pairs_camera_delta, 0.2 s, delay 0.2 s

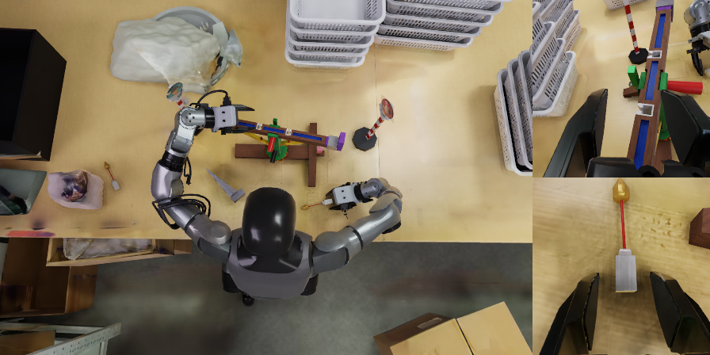R 209 76 1344, -70 28 66, -19 -96 20, 39. L -41 -154 1102, 91 -4 41, 2 100 6, 41. Camera 1340, 0 -22 -98

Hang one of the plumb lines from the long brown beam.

R: position x=+3 y=-1 z=+0 rotation rx=+0.1 ry=+0.5 rz=+0.0 grip=-39 | L: position x=+0 y=+0 z=+0 grip=+1
